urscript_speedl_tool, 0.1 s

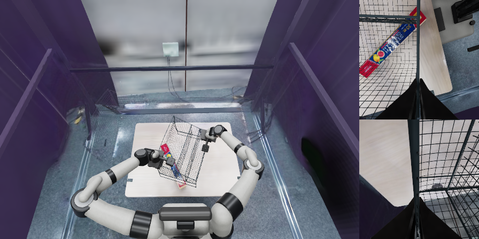R 182 1147 622, 10 97 24, -95 1 32, 3. L -130 1052 397, 17 98 -9, -31 -3 -95, 3. Camera 1323, -1 82 57, 100 2 0

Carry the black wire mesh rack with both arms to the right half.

speedl(in_tool([-0.027, -0.054, 0.008, 0.00, 0.00, 0.00]), a=5) # right
rq_move(255) # right
speedl(in_tool([0.047, -0.027, 0.010, 0.00, 0.00, 0.00]), a=5) # left
rq_move(255) # left
